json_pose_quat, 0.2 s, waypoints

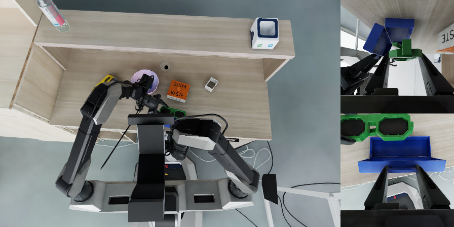R 236 -86 77, 73 -19 -66, -27 -96 -1, 44. L 337 -18 80, -22 -68 -70, 96 -26 -5, 46. Camera 30 -49 1002, 30 0 -95, -2 -100 -1
{"right": {"position": [0.236, -0.086, 0.077], "rotation": [0.051, 0.902, -0.126, 0.411], "gripper": 0.044}, "left": {"position": [0.337, -0.018, 0.080], "rotation": [0.217, 0.727, 0.566, -0.323], "gripper": 0.046}}

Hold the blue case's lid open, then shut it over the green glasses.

{"right": {"position": [0.236, -0.087, 0.075], "rotation": [0.053, 0.902, -0.126, 0.410], "gripper": 0.038}, "left": {"position": [0.328, -0.048, 0.077], "rotation": [0.214, 0.727, 0.563, -0.329], "gripper": 0.000}}
